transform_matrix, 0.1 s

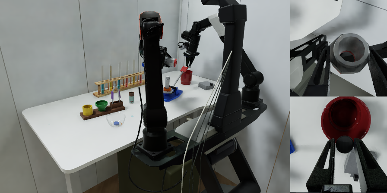R 446 -342 139, 21 1 -98, 4 -100 0, 23. L 311 -29 228, 4 -89 -46, 23 -44 87, 42. Camera -496 756 501, 73 -57 -39, -61 -79 0
right matrix: 0.978 0.038 0.205 0.446 0.037 -0.999 0.008 -0.342 0.205 -0.001 -0.979 0.139; gripper: 0.023
left matrix: 0.973 0.228 0.043 0.311 0.142 -0.440 -0.887 -0.029 -0.183 0.869 -0.460 0.228; gripper: 0.042

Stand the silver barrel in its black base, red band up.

right matrix: 0.978 0.039 0.205 0.446 0.038 -0.999 0.009 -0.342 0.205 -0.001 -0.979 0.139; gripper: 0.016
left matrix: 0.930 0.368 -0.009 0.306 0.144 -0.386 -0.911 -0.017 -0.339 0.846 -0.412 0.230; gripper: 0.030
